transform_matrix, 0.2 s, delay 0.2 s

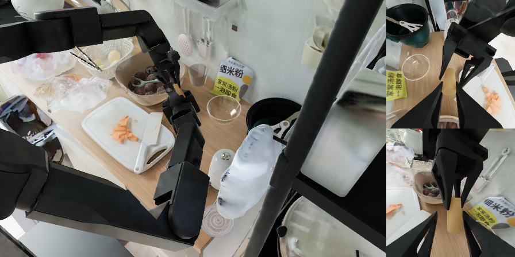R 542 -78 164, 55 79 -27, 82 -47 33, 49. L 552 -60 186, -13 -68 -72, -98 18 1, 24. Camera 13 -628 940, 47 42 -78, 67 -74 0
right matrix: -0.128 0.822 0.554 0.542 0.406 -0.467 0.786 -0.078 0.905 0.326 -0.274 0.164; gripper: 0.049
left matrix: -0.123 -0.984 -0.127 0.552 -0.710 0.176 -0.682 -0.060 0.694 0.006 -0.720 0.186; gripper: 0.024

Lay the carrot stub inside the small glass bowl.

right matrix: -0.123 0.816 0.565 0.546 0.414 -0.476 0.776 -0.080 0.902 0.329 -0.279 0.163; gripper: 0.008
left matrix: -0.124 -0.984 -0.129 0.552 -0.712 0.179 -0.680 -0.060 0.692 0.008 -0.722 0.185; gripper: 0.010
